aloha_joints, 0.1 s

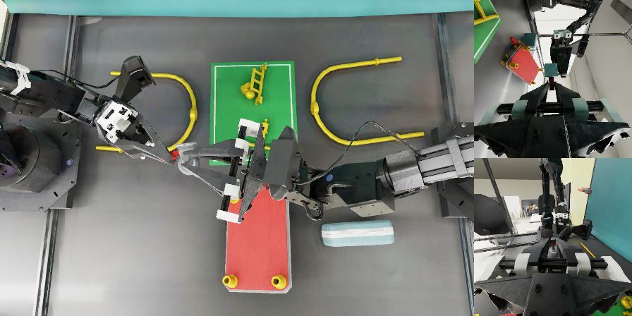R joints 10 21 25 28 -54 -18, -27 97 211, 20 98 7, 98 -20 -2, 11. L joints 32 3 68 -117 80 72, -12 142 177, -49 -87 0, 1 -1 100, 11. Camera -134 3 680, 23 5 -97, 2 -100 -4
[0.552, 0.044, 1.190, -2.038, 1.401, 1.259, 0.18, 0.180, 0.366, 0.443, 0.493, -0.938, -0.310, 0.17]

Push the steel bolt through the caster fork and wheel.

[0.552, 0.044, 1.190, -2.037, 1.401, 1.259, 0.00, 0.182, 0.381, 0.436, 0.491, -0.934, -0.310, 0.00]
